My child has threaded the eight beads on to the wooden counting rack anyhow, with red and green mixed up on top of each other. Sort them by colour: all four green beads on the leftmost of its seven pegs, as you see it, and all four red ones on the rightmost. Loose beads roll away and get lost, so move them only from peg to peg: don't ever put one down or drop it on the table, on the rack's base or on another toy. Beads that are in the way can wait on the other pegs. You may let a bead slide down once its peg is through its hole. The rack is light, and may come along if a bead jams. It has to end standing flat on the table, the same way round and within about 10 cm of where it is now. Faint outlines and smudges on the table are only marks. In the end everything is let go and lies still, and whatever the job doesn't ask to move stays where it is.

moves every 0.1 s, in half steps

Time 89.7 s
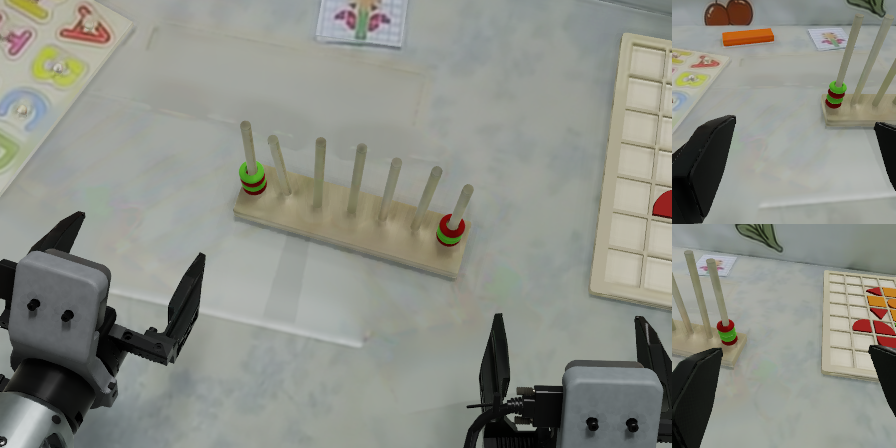C569 R534650295503529596600499497082e525644207 L465654309532529590594501466082e438647225

R480514511496500501460 L470502505488496503460
R460530523492500502460 L441504511477494507460
R456534524490500500460 L435504510475494508460
R454542531485498499476 L458506503482496504475
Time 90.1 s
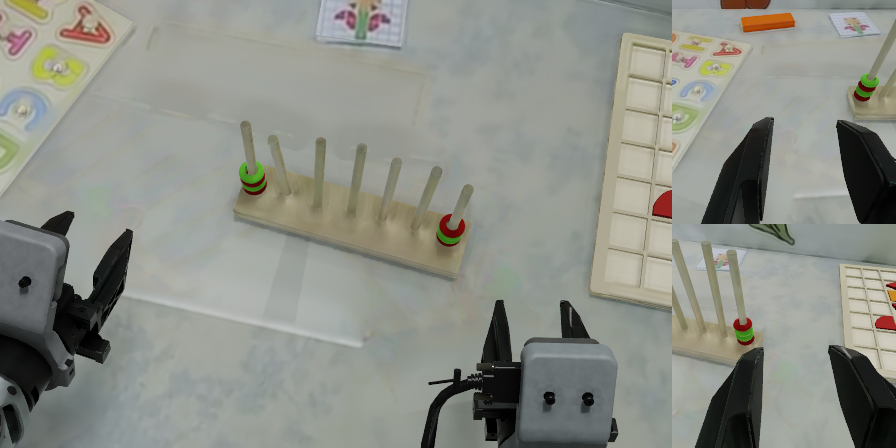C569 R528654298502532595600500498031e523645210 L457654311528539588595501469032e436647229

R453542537485498499489 L481506498492498500488
R467532526490498500500e492502530 L496500499e496498501
R477526515492500500500
R478524519492500502500
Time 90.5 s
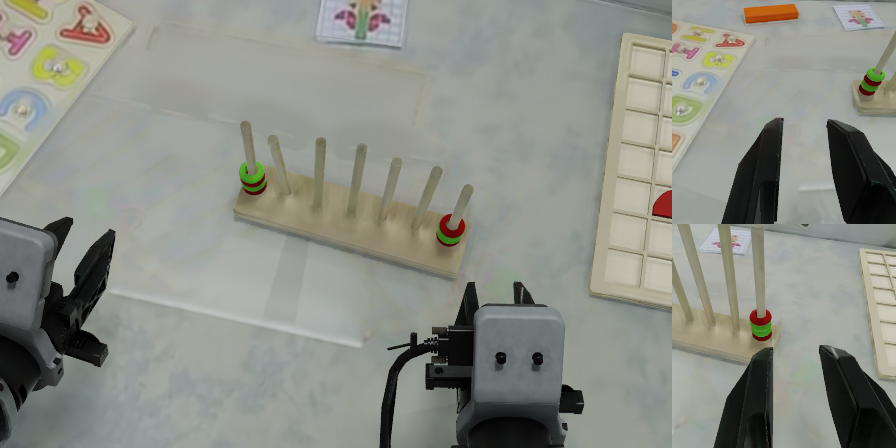C569 R523659303503538593600499498024e522645215 L456655311529541587595500468025e435647230

R480516519e498500521 Le498500500
R480520519494498501500
R480518519494498501500
R479518523495498503500
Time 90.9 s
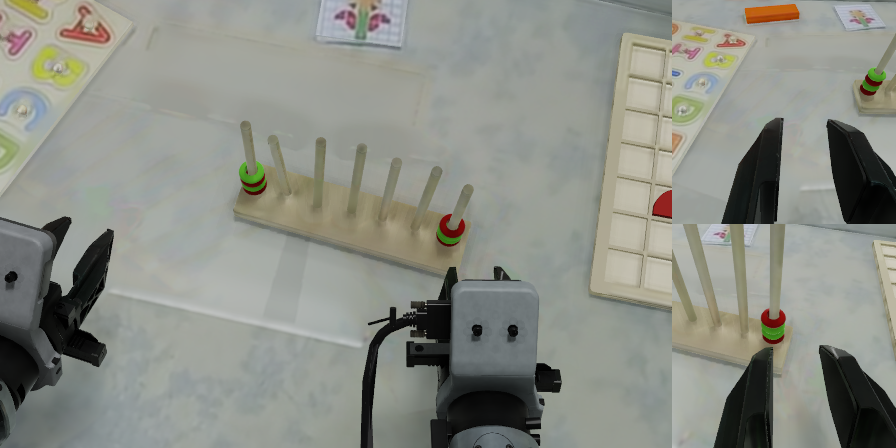C569 R521662307503541591600498498024e522645219 L456655311529541587595500469025e435647230

R483510514e498498517 Le498498498
R486510511
R484506512498498502500
R487506515
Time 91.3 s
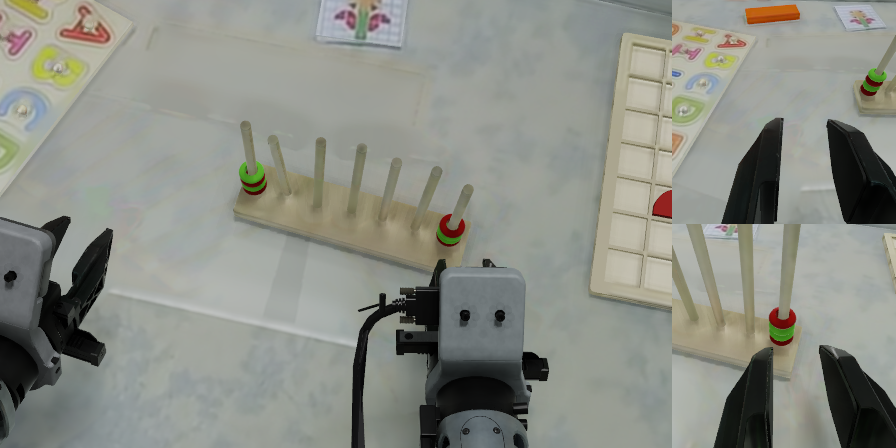C569 R519664309502542591600499498024e521645222 L455654311528541587595500469025e435647230

R489504517
R494506518
R494506518
R493504514
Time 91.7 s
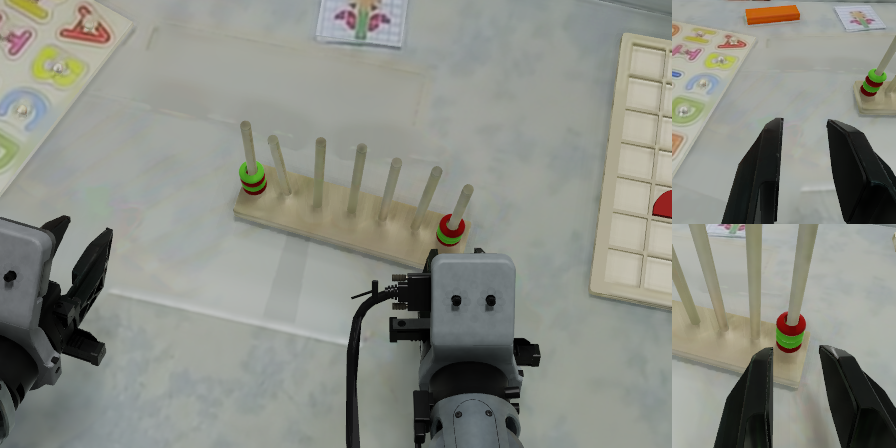C569 R518666311501543590600499499024e521645224 L455654311528541587595500469025e435647230

R493500508
R495496505
R495494505
R495494505
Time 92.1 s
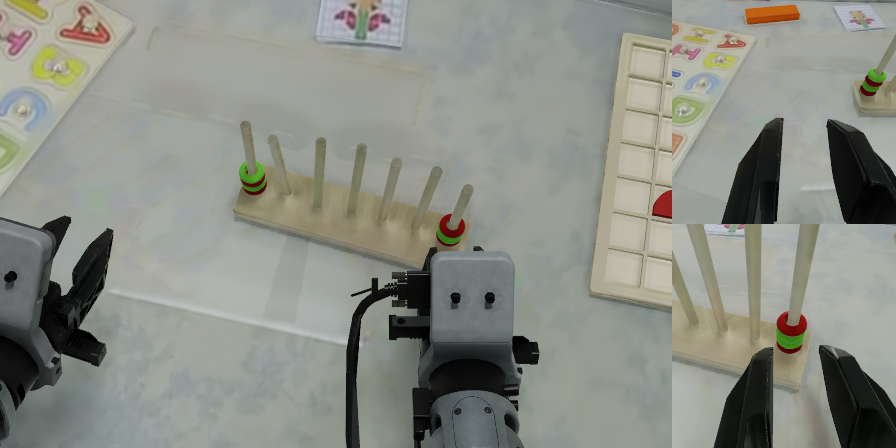C569 R518666311501543590600499499024e521645224 L456654311528541587595500469025e435647230

R495494503
R497496503
R496498501
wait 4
R500498508
R502496516
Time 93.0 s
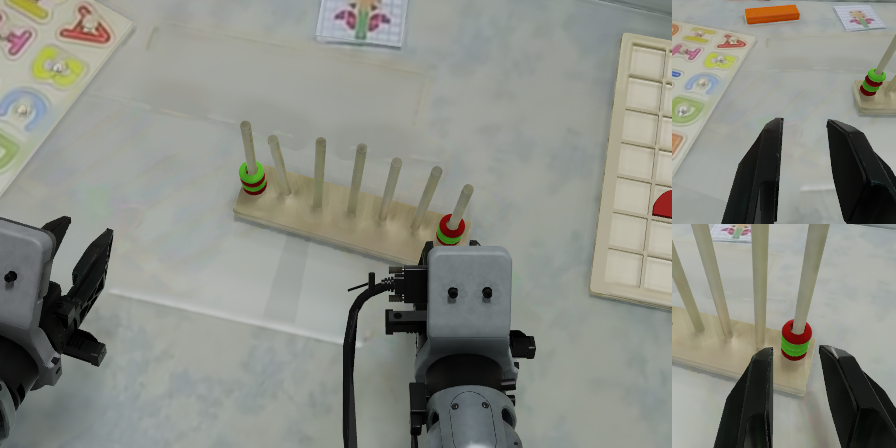C569 R518665313501542591600500499024e521645225 L456654311528541587595500469025e435647230

R503500522
R503506522
R502508518
R503508512
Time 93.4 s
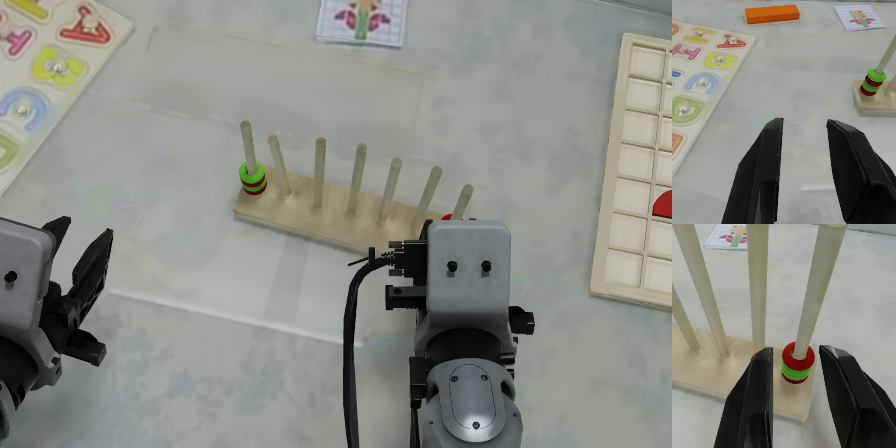C569 R518665316501542591600500499024e521644229 L456654311528541587595500469025e435647230

R503506505
R503502503
R500500502500502500485
R500500502500502500485
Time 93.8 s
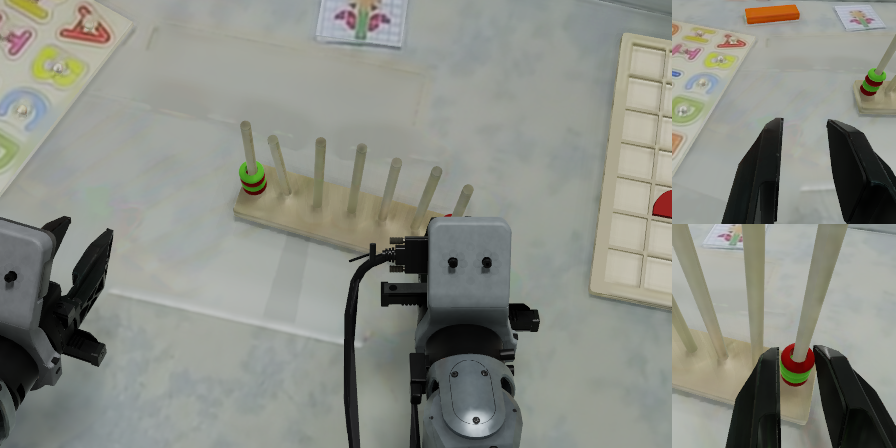C569 R518666317501542591600500499018e521644230 L456654311528541587595500469025e435647230

R500500502500502500493
R502500502500500500493
R502500500500500500493
R502488498
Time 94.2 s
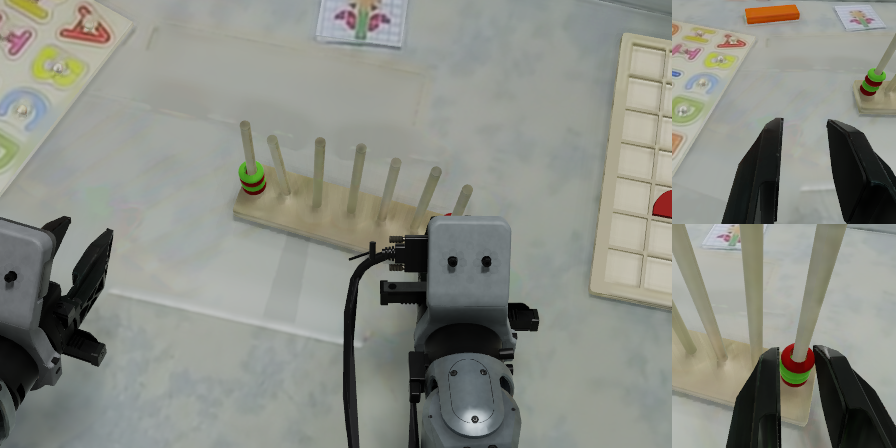C569 R518665317501542591600500498017e521644230 L456654311528541587595500469025e435647230

R503474497
R503452495
R503438495
R503430495
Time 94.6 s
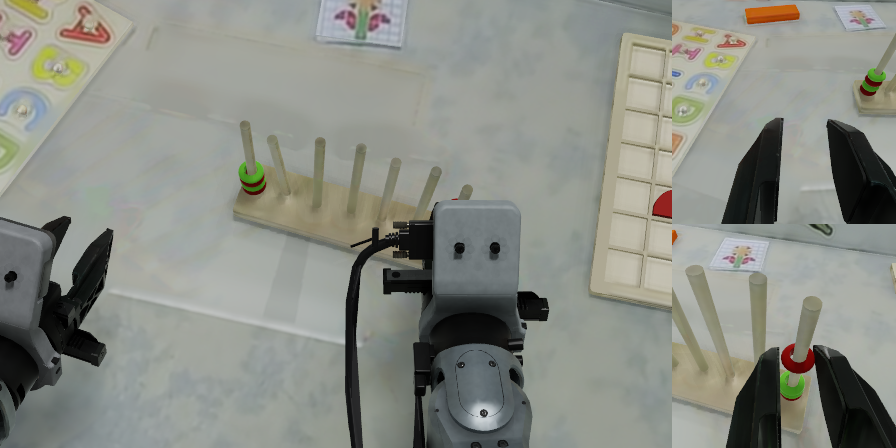C569 R518657317501542591600500499017e521643231 L456654311528541587595500469025e435647230

R505428493
R505436493
R505446493
R497466495496504501490
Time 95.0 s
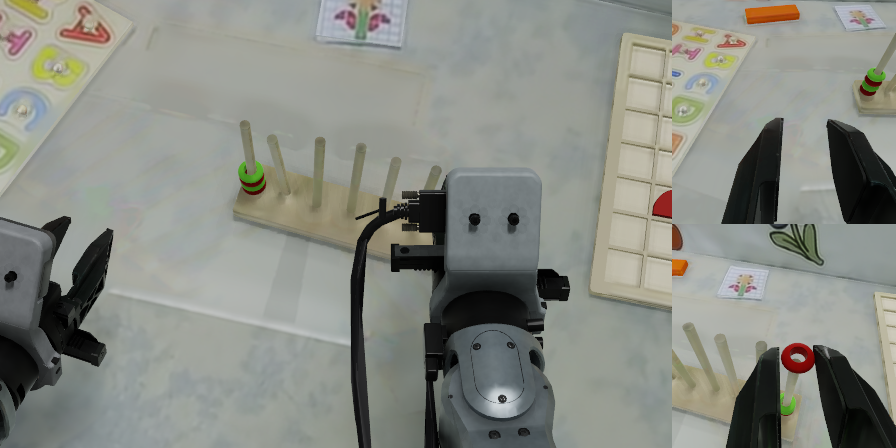C569 R518645317501541591600500499017e521642236 L456654311528541587595500469025e435647230

R493478497496506501490
R494492499e492496510 Le500500500
Re505498505 Le500500500
Re510500500 Le500500500
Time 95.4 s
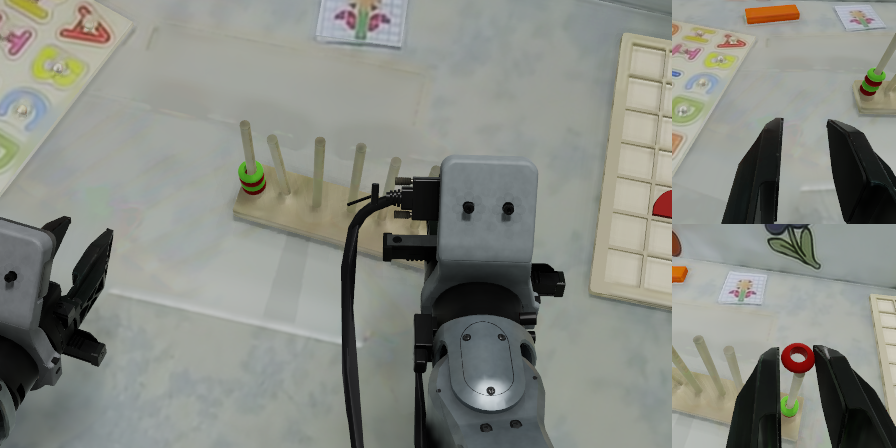C569 R518643317504542591600500496017e520641238 L456654311528541587595500469025e435647230

Re512500499 Le500500500
R479502507500506500490
R479502507500506500490e483496506 Le500500500
R487500505e493498506 Le500500500
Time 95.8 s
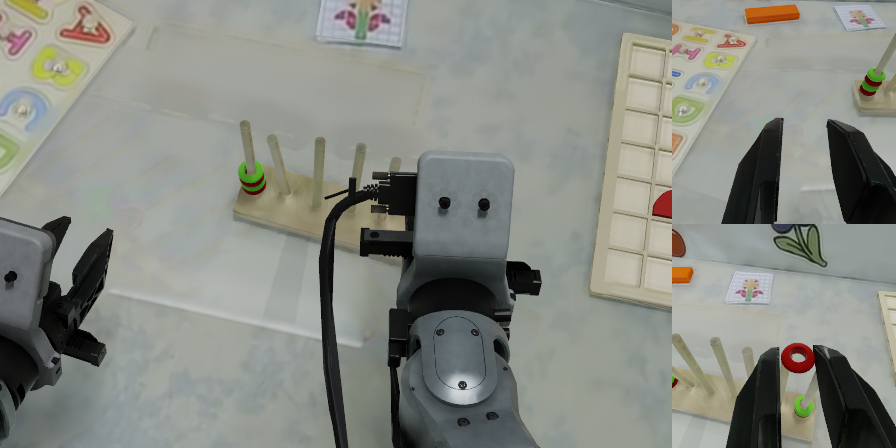C569 R515643317505543590600501494017e519640239 L456654311528541587595500469025e435647230

Re509498504 Le500500500
Re511498504 Le500500500
R483500508500506500490
R481500508500506500490e490496508 Le500500500
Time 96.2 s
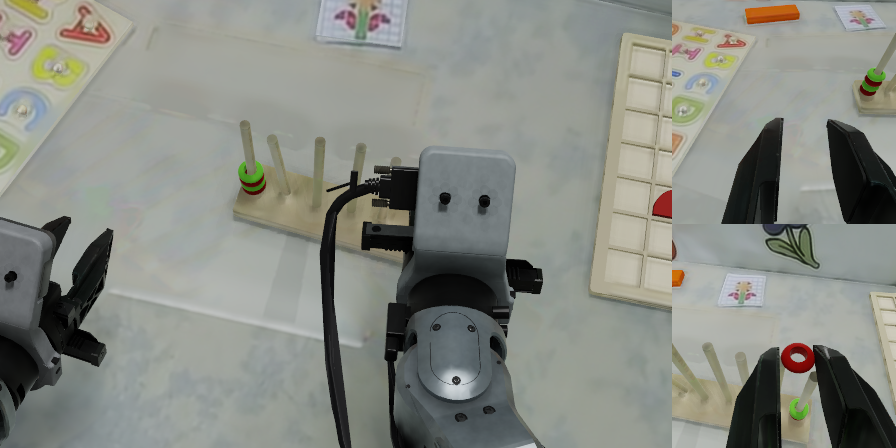C569 R514643318508542590600501491017e519640240 L456654311528541587595500469025e435647230

R483500506500506498490
R495500503e501498504 Le500500500
R496500501e505498503 Le500500500
R487504505500504500490
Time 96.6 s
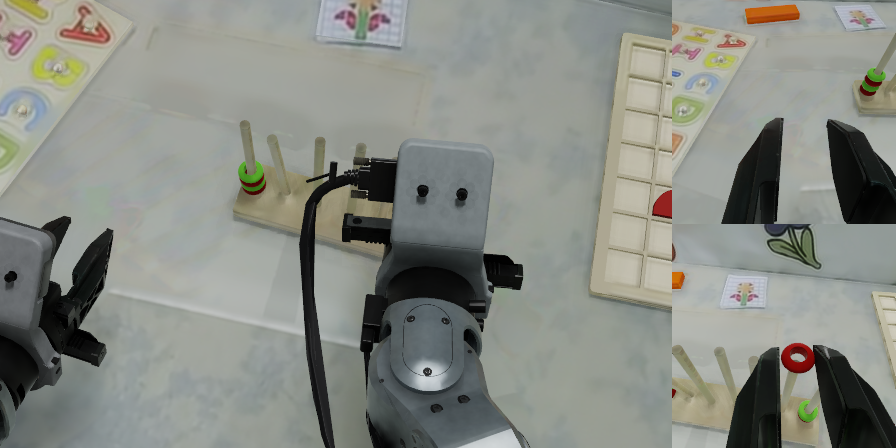C569 R513643319511542590599500488017e518640240 L456654311528541587595500469025e435647230

R489504505e497498503 Le500500500
R491502504e503498503 Le500500500
R489500505500506500490
R488502503e499498504 Le500500500
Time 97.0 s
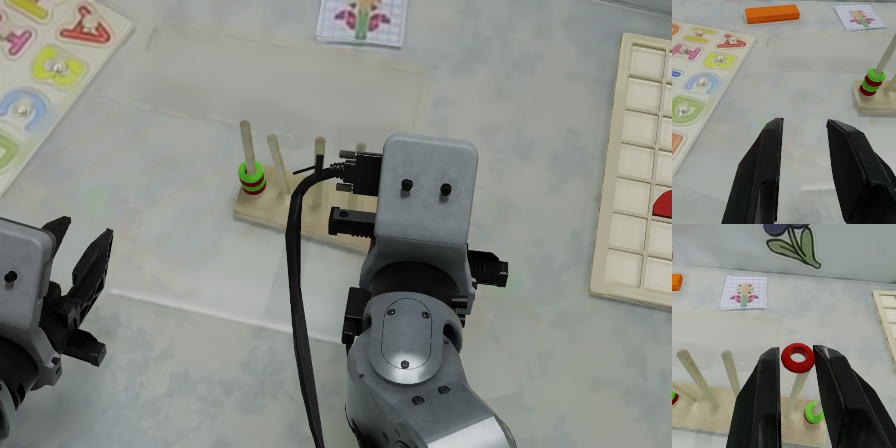C569 R511643319513542590599500485017e517639241 L456654311528541587595500469025e435647230

R487504505500506500490
R493502504e503498503 Le500500500
R487502505500504500490
R492502502e501498504 Le500500500
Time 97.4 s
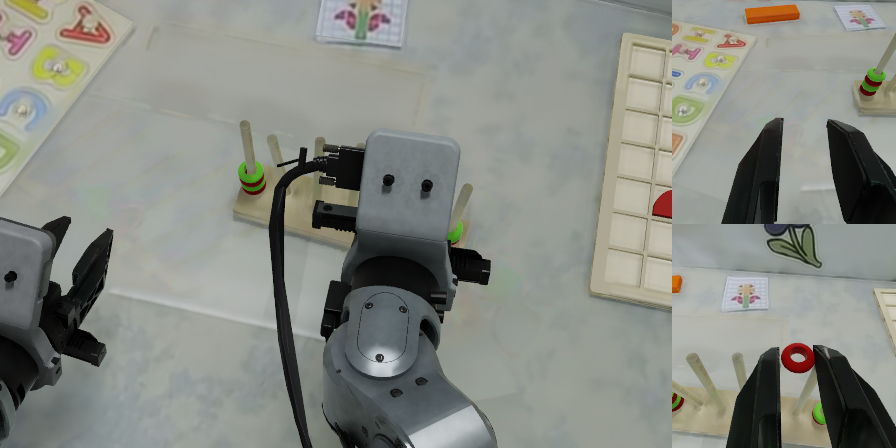C569 R510644320516542589598500483017e517639242 L456654311528541587595500469025e435647230

R490502502500504500490
R492502502e503498503 Le500500500
R493500504
R493504504500502502490
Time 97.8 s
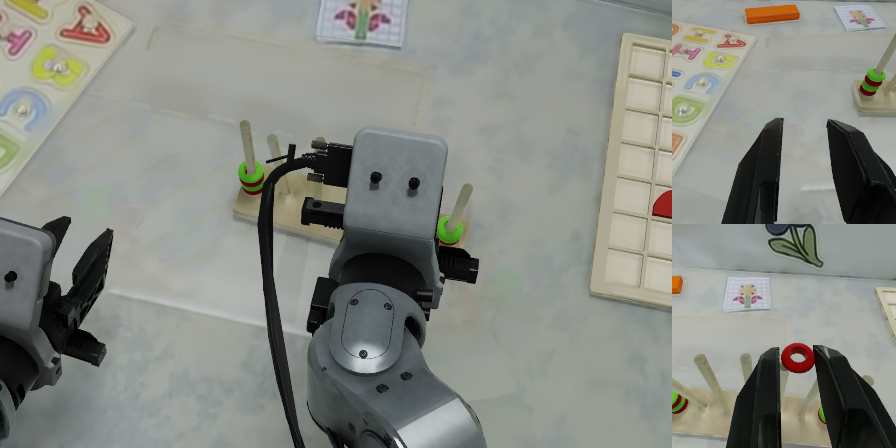C569 R509644321517542589598500481017e516638242 L456654311528541587595500469025e435647230

R494504501e498498502 Le500500500
R492506502500504500490
R492508502
R495508503
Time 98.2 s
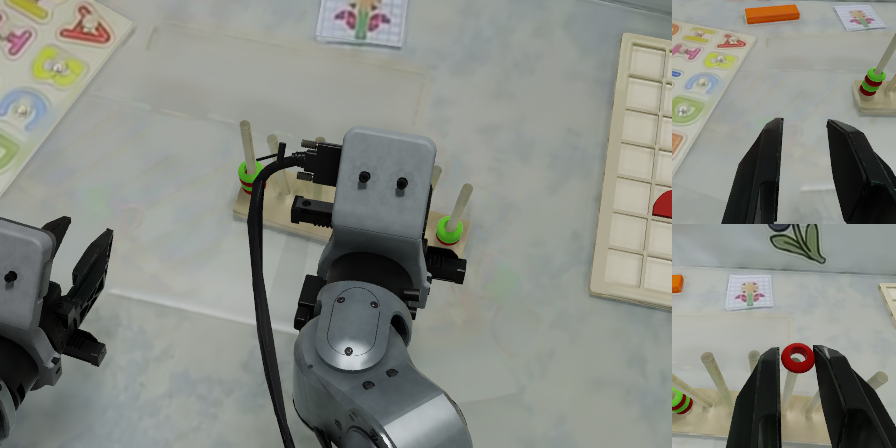C569 R507645321518543589598500480017e516638242 L456654311528541587595500469025e435647230

hold
hold
hold
hold
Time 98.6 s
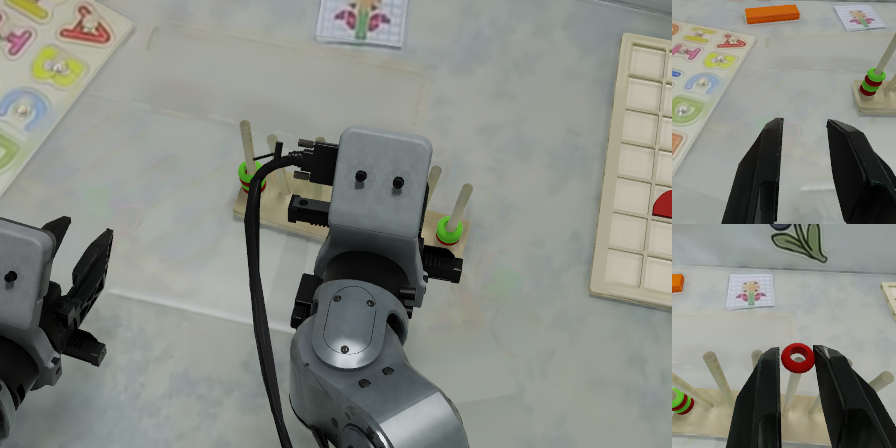C569 R507646321518543589598500480017e515638243 L456654311528541587595500469025e435647230

hold
R502500500
R504502499500502500490
hold
R504502499
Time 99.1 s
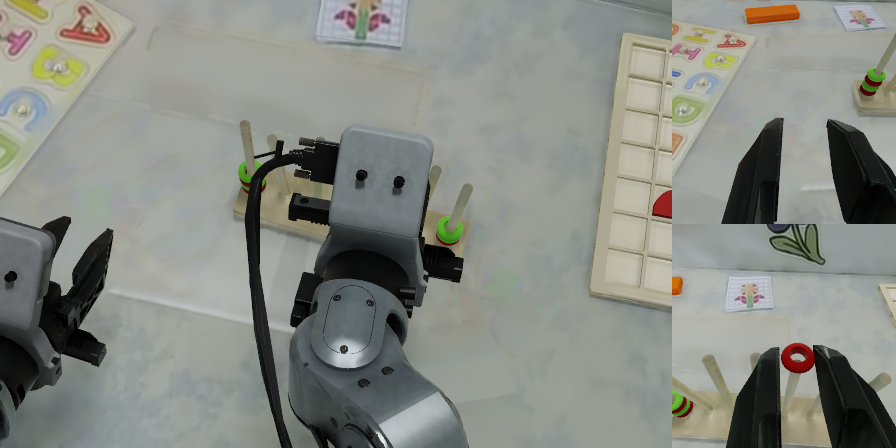C569 R507645321519542589598500479017e515638243 L456654311528541587595500469025e435647230

R502504498
R502504498
hold
hold
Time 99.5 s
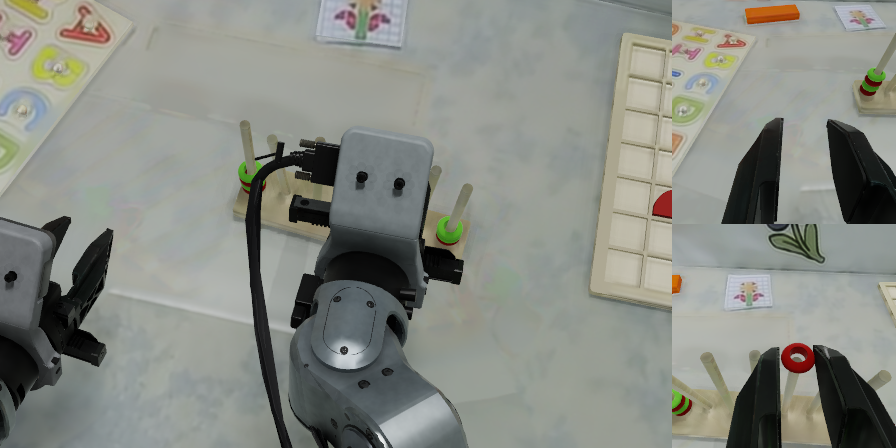C569 R507646321519542589598500479017e515638242 L456654311528541587595500469025e435647230

R500502500
R500504500
R500504500
R500506500
R500508500
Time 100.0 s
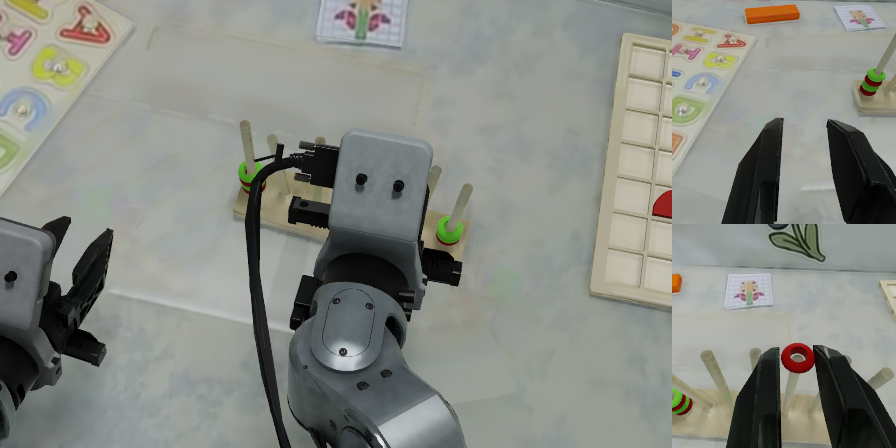C569 R507646321519542589598501479017e515638242 L456654311528541587595500469025e435647230

R502508500
R502506502
R502502502
hold
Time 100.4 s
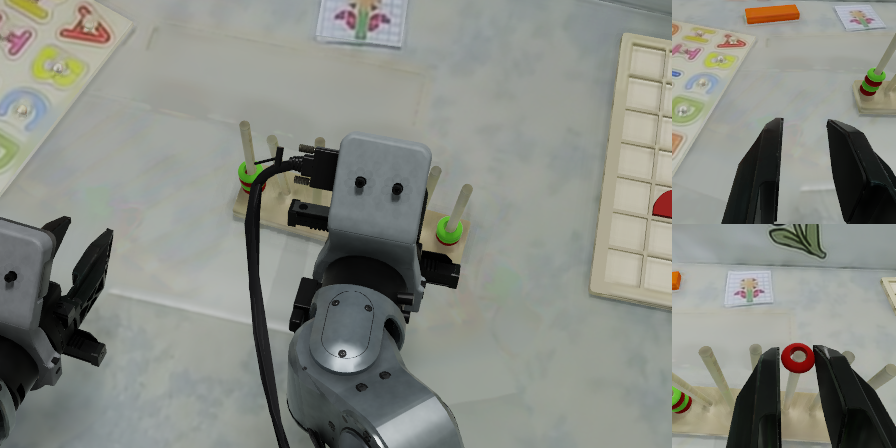C569 R507647321519543588598501479017e516639242 L456654311528541587595500469025e435647230

hold
hold
hold
hold
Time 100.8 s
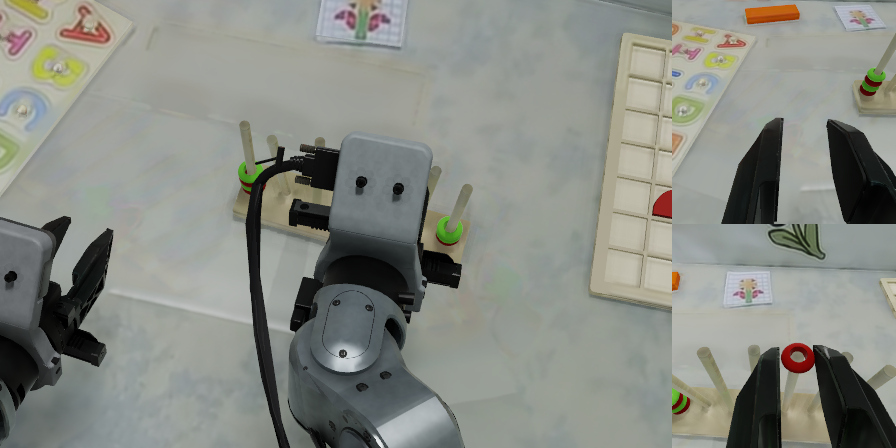C569 R507647321519542589598500479017e516639242 L456654311528541587595500469025e435647230

R500506500
R500512500
R500510500500500500514
R500506500500500500508
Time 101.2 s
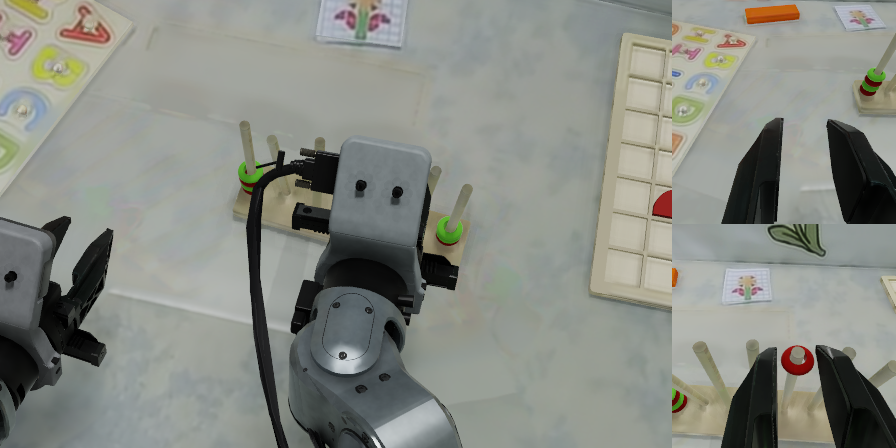C569 R507649321519543588598500479023e516639241 L456654311528541587595500469025e435647230

hold
hold
hold
hold
